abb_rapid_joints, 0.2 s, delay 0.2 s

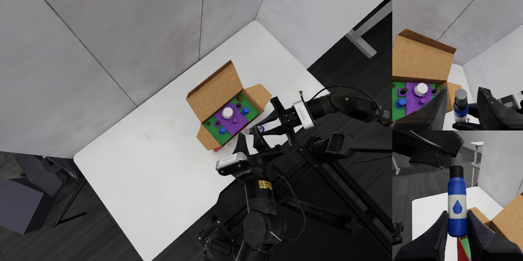R joints 27 71 -58 78 44 -88, 252 -25 385, 31 93 -20, 95 -32 -2, 22. L joints -61 70 -80 32 41 -78, 264 32 446, 73 -58 -37, -22 -71 67, 36. Camera 280 197 948, 15 -13 -98, -62 -78 1
T_ROB_R: MoveAbsJ [26.9,70.9,-58.4,78.1,44.1,-88.1], vmax, fine, tool0;
T_ROB_R: g_MoveTo 21.7;
T_ROB_L: MoveAbsJ [-61.0,70.2,-79.6,31.9,40.5,-77.8], vmax, fine, tool0;
T_ROB_L: g_MoveTo 35.9;

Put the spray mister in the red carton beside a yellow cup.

T_ROB_R: g_MoveTo 0.0;
T_ROB_L: MoveAbsJ [-60.1,70.7,-79.4,31.0,39.7,-77.1], vmax, fine, tool0;
T_ROB_L: g_MoveTo 36.5;
